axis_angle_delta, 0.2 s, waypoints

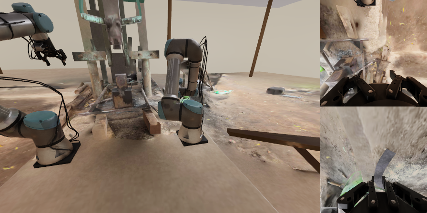R 644 -478 18, 52 -5 -85, 11 99 1, 29. L 374 437 443, 47 1 -88, -1 100 0, 88. Camera -621 -60 501, 91 -18 -38, -20 -98 -1

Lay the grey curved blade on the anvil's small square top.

right position: 1.7 -1.4 6.6; rotation: -0.38 -0.93 -0.01 0.6; gripper: 0.0
